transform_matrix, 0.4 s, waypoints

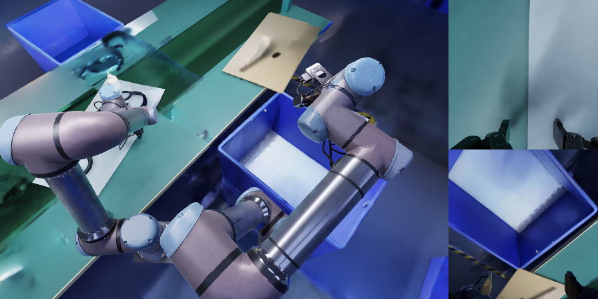R 381 -311 426, 48 2 -88, -1 100 1, 88. L 505 446 25, 0 0 -100, 31 95 0, 55. Camera -152 -41 1056, 49 2 -87, 3 -100 -1
right matrix: -0.877 -0.014 0.480 0.381 -0.006 1.000 0.019 -0.311 -0.480 0.014 -0.877 0.426; gripper: 0.088
left matrix: -0.952 0.305 -0.004 0.505 0.305 0.952 -0.002 0.446 0.003 -0.003 -1.000 0.025; gripper: 0.055

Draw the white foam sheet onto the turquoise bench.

left matrix: -0.954 0.300 -0.004 0.505 0.300 0.954 -0.002 0.446 0.003 -0.003 -1.000 0.020; gripper: 0.000
